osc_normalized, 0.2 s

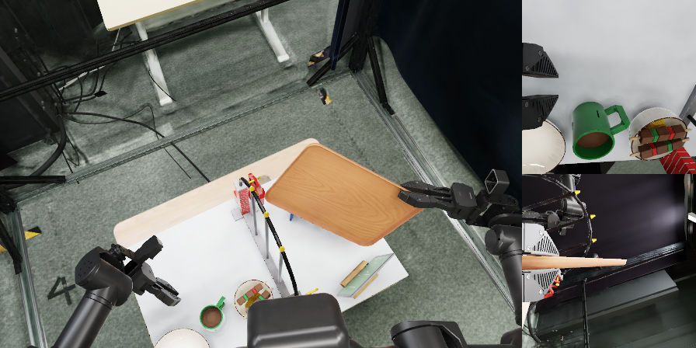R 417 -359 338, 27 96 7, 92 -24 -31, 16. L 265 299 75, -30 -47 -83, -80 -36 48, 21. Camera 17 39 1359, 44 -3 -90, -11 -99 -2

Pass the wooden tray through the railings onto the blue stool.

[0.055, -0.072, -0.103, 0.194, 0.089, -0.098, 1.00, -0.115, 0.143, -0.037, -0.064, 0.158, 0.123, 0.59]
